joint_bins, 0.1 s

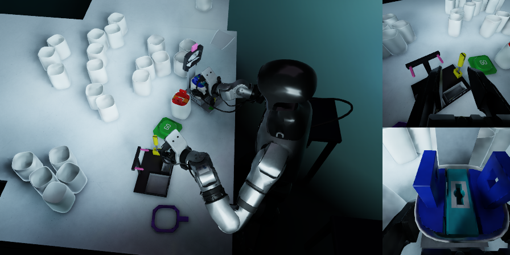R joints -15 -24 0 -11 46 37 -41, 345 -260 63, 79 -36 -50, -40 -91 1, 79. L joints -26 59 -4 -36 -83 51 35, 332 127 174, 85 -30 -43, -34 -94 0, 36. Camera 58 608 1090, 20 -53 -83, -94 -35 0

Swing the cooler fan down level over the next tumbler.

130 128 126 121 131 133 124 255 128 128 128 128 128 128 128 116
